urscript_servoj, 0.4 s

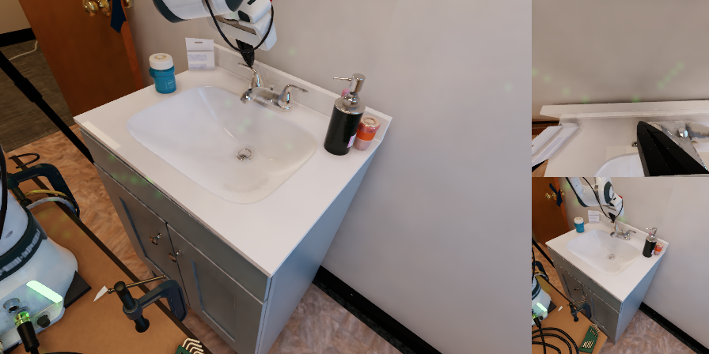R joints -2 23 9 -117 -28 160 79, 668 85 76, 40 -1 -92, -2 -100 0, 0. Camera 38 -416 432, 59 38 -71, 60 -79 7
servoj([-0.0394, 0.3955, 0.1555, -2.0350, -0.4839, 2.7979, 1.3866])
rq_move(255)

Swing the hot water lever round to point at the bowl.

servoj([-0.0052, 0.4371, 0.1142, -2.0135, -0.5283, 2.8364, 1.4396])
